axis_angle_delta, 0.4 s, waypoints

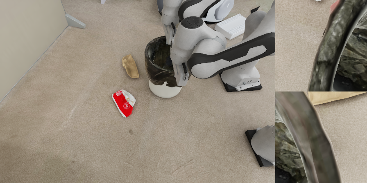R 419 -327 247, 1 9 -100, 0 -100 -9, 4. L 419 -91 247, 1 -9 -100, 0 -100 9, 4. Camera 629 442 867, -3 -58 -82, -100 7 -1

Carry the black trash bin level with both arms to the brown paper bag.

right position: -0.2 0.0 0.2; rotation: 0.01 0.93 -0.37 0.5; gripper: 7.6
left position: -0.3 0.1 0.2; rotation: 0.03 0.99 0.12 0.6; gripper: 7.6
